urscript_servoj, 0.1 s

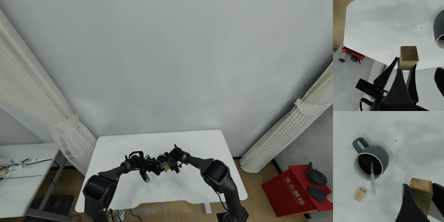R joints 39 120 -78 0 43 101, 324 -27 180, 12 10 -99, -87 -47 -16, 35. L joints -22 106 -54 -70 34 -90, 307 42 215, 14 -65 -75, 84 47 -25, 51. Camera -43 17 1117, 68 -4 -73, -8 -100 -1
servoj([0.6833, 2.1014, -1.3659, 0.0032, 0.7525, 1.7643]) # right
rq_move(165) # right
servoj([-0.3904, 1.8492, -0.9345, -1.2144, 0.6010, -1.5710]) # left
rq_move(126) # left

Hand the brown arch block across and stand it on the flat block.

servoj([0.6852, 2.0986, -1.3626, 0.0031, 0.7407, 1.7650]) # right
rq_move(224) # right
servoj([-0.3917, 1.8510, -0.9285, -1.2194, 0.6002, -1.5660]) # left
rq_move(125) # left
